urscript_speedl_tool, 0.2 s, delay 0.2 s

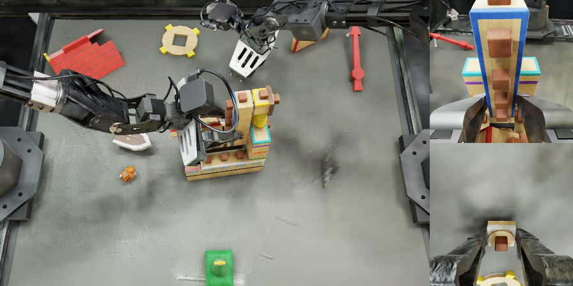R 65 811 521, -23 97 13, -51 0 -86, 31. L 38 699 325, 89 43 13, 14 1 -99, 31. Camera 839, 0 92 38, 100 0 0

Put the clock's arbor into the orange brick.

speedl(in_tool([-0.019, -0.002, -0.055, 0.00, 0.00, 0.00]), a=5) # right
rq_move(255) # right
speedl(in_tool([0.000, 0.000, 0.000, 0.00, 0.00, 0.00]), a=5) # left
rq_move(255) # left
